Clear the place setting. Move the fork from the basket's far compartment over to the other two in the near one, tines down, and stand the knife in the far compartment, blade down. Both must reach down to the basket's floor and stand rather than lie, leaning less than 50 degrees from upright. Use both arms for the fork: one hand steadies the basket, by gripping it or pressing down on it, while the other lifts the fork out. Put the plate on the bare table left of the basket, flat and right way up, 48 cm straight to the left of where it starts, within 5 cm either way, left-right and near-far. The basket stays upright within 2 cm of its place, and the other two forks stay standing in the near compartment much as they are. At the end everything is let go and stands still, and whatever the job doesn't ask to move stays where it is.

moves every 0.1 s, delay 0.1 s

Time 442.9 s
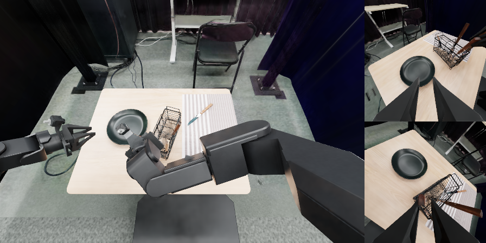C560 R465627305480571568577468556023e542583289 L414627314566547559567499426028e374563223

hold
R500499500500500500509
R500499500500500500509
R500499500500500500505
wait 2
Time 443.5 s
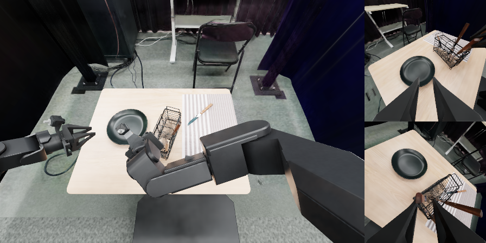C560 R465627305480571568577468556031e542582290 L414627314566547559567499426028e374563223

hold
R501487493
R504475486
R504469488499499502500
R505467491497499504500e511495506
R516477501492502504500e528502501
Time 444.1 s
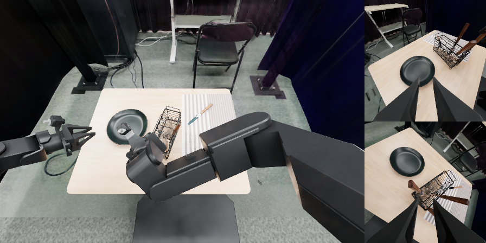C560 R468618301482571568577467555031e544580293 L414627314566547559567499426028e374563223

R529488510484508506500
R529494514489507504500
R525490513491507505500
R527490512488508505500
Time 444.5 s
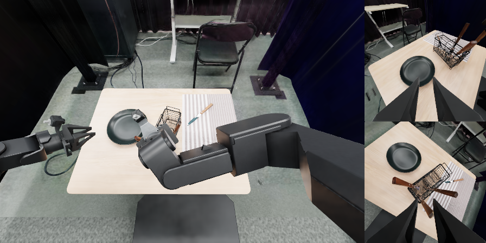C560 R479618304485582555583480552031e555580293 L414627314566547559567499426028e374563223

R522488513491507505500
R529493514492509503500
R530495511489510504500e528489505
R525494510492508504500e525486506
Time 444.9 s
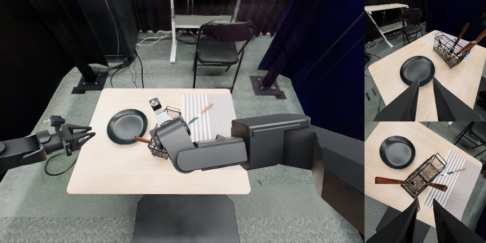C560 R490618306487590541590493543031e565579293 L414627314566547559567499426028e373563223

R529494515495508503500
R529497511491510504500
R528499508492510504500e527494497
R530505506492510503500e527494496
